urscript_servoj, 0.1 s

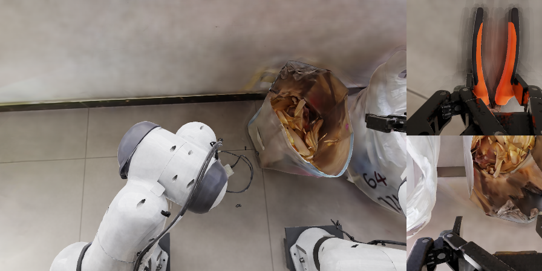R joints -6 -62 -5 -161 -2 128 -10, 352 -362 582, 47 -1 -88, 1 100 -1, 87. L joints -35 50 -1 -139 -4 190 -64, 332 76 16, 0 0 -100, -51 86 0, 50. Camera 172 82 1163, 25 -1 -97, -4 -100 0
servoj([-0.0992, -1.0783, -0.0894, -2.8115, -0.0316, 2.2258, -0.1708]) # right
rq_move(2) # right
servoj([-0.6039, 0.8772, -0.0125, -2.4310, -0.0705, 3.3149, -1.1203]) # left
rq_move(110) # left

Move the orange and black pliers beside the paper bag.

servoj([-0.6067, 0.7540, -0.0083, -2.4963, -0.0710, 3.2573, -1.1198]) # left
rq_move(225) # left
